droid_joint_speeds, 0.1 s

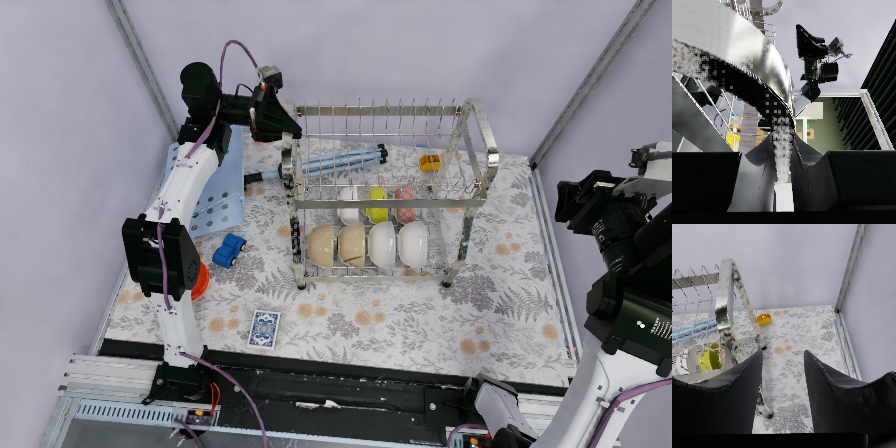R joints -21 60 98 -46 -20 0, 271 -349 477, 99 -1 -12, -2 -100 -5, 40. L joints -3 115 111 20 90 -106, 408 114 414, -5 -100 0, 1 0 100, 10. Camera -123 6 954, 52 2 -85, 8 -100 2

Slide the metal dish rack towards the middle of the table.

[-0.05, 0.29, -0.15, -0.15, -0.34, 0.45, 0.54, 0.08, 0.00, 0.00, -0.03, -0.05, 0.02, 0.56]
